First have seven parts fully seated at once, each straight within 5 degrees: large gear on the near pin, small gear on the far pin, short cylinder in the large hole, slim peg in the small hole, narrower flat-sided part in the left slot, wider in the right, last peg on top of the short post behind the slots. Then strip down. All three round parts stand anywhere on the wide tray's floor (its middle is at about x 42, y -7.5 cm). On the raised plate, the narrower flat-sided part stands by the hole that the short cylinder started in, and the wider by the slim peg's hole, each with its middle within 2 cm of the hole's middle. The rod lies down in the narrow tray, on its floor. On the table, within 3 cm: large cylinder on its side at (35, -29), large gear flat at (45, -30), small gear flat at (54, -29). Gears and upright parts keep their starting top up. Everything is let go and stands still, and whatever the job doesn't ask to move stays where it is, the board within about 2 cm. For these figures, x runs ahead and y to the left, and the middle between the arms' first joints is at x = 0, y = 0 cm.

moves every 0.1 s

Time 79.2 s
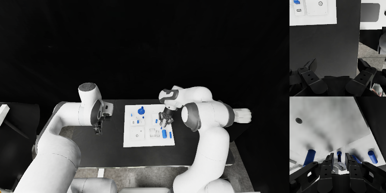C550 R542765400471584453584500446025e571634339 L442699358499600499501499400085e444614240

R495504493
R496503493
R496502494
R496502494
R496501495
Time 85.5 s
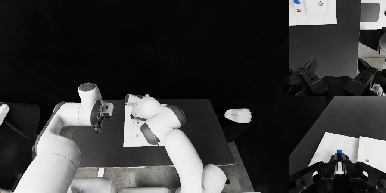C550 R535764441574564521529498404008e525653337 L442699358499600499501499400085e444614240

R499504511503500494493
R498506510503500494493
R499507509503500494493
R499506509502499495493
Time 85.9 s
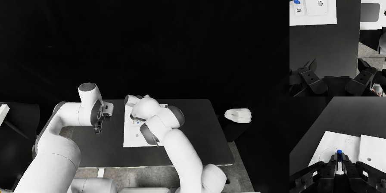C550 R535766441575563521529499404008e524654338 L442699358499600499501499400085e444614240

R499504509502499495493
R498501510502499495493
R498499510502499495493
R498499510502499495493
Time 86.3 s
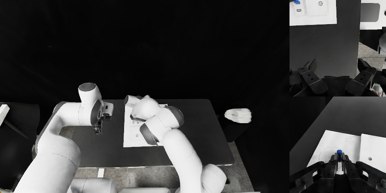C550 R535766441575563522529498404008e524655338 L442699358499600499501499400085e444614240

R499499509502499495493
R499500507502500496493
R498501505502500497493
R499501503
